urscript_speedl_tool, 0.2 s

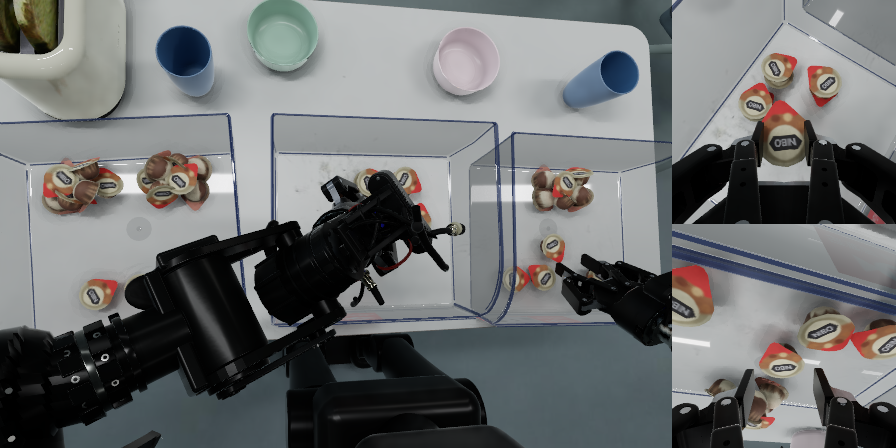R 516 646 -16, -14 86 49, -96 0 -27, 49. L 147 580 59, 42 86 28, 56 0 -83, 36. Camera 709, 16 98 8, 99 -16 0

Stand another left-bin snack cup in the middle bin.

speedl(in_tool([0.026, -0.016, 0.019, 0.00, 0.00, -0.01]), a=5) # right
rq_move(110) # right
speedl(in_tool([-0.031, 0.070, 0.238, -0.08, -0.02, 0.19]), a=5) # left
rq_move(184) # left
